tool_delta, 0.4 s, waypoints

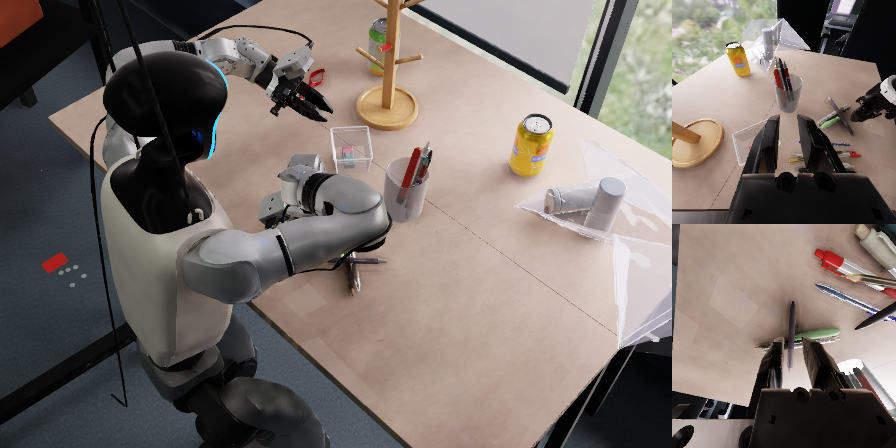R -21 1013 800, 12 99 -2, 12 1 99, 20. L -18 900 997, 83 42 -37, -40 -1 -92, 19. Camera 1069, 0 77 64, 100 0 0

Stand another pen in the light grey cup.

R502501544500500499499 L500500500500500500499
